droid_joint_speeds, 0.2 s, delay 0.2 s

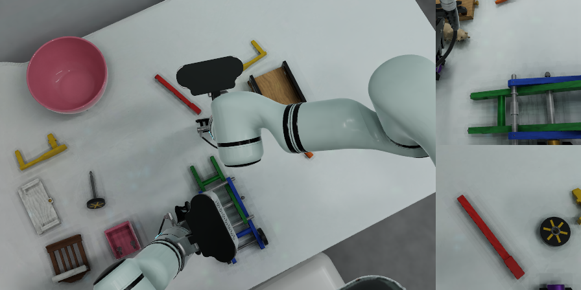R joints 67 114 -154 -49 48 57 88, 412 -96 14, 33 -10 -94, -27 -96 0, 16. L joints -35 -103 153 91 148 47 -166, 262 19 26, 21 -37 -90, -97 2 -23, 18. Camera 171 35 949, 21 -11 -97, -47 -88 0

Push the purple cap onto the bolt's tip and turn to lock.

[0.00, 0.00, 0.00, 0.00, 0.00, 0.00, 0.00, 1.00, -0.52, -0.11, -0.24, -1.09, -1.74, 0.28, 1.25, 0.72]
